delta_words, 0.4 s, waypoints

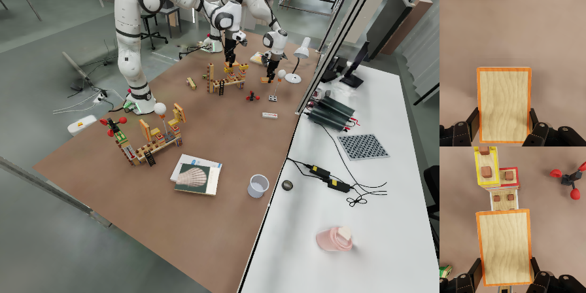R 102 643 1216, 1 100 -2, 35 -3 -94, 64. L 453 810 1312, 0 100 0, -4 0 100, 63. Camera 860, 5 80 60, 100 -6 0

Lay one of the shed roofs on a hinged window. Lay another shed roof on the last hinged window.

R right 6 down 5 away 6 tipaway 1 ccw 1 close 40 L right 1 down 1 cw 1 close 40
